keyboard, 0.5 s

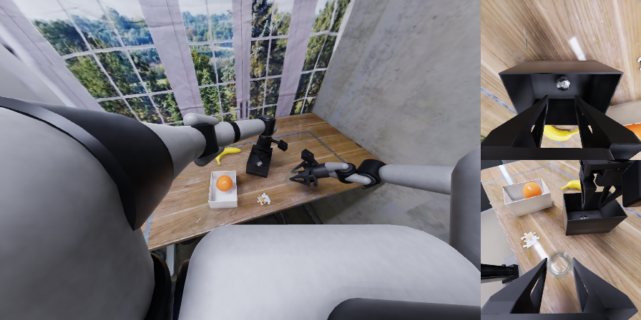R 241 473 366, -74 62 27, 35 1 94, 43. L 120 490 508, 1 100 1, -28 1 -96, 45. Base. Camera 571, 1 72 69, 100 -1 0

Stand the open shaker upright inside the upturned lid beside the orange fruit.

R> a52 r43 s14 k1 q4 x11 L> a27 r94 s4 i2 q1 l1
